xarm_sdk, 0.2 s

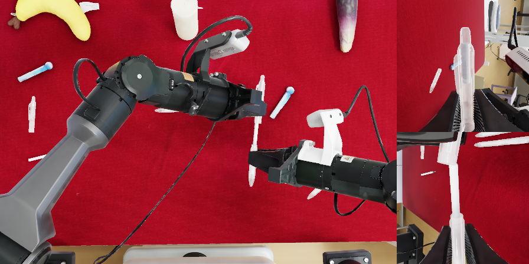R 245 -107 209, 18 80 -58, 13 -60 -79, 10. L 326 -103 226, -12 -83 -54, -5 -54 84, 10. Camera 257 -10 853, 5 0 -100, -2 -100 -1
right.set_servo_cartesian([244.6, -106.6, 209.4, -126.2, -12.1, -4.2])
right.set_gripper_position(84)
left.set_servo_cartesian([325.5, -102.7, 226.3, 122.7, 1.5, -7.4])
left.set_gripper_position(84)

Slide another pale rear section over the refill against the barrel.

right.set_servo_cartesian([248.1, -108.3, 209.4, -126.5, -12.6, -4.9])
right.set_gripper_position(0)
left.set_servo_cartesian([336.4, -104.2, 224.3, 123.1, 1.9, -8.1])
left.set_gripper_position(0)
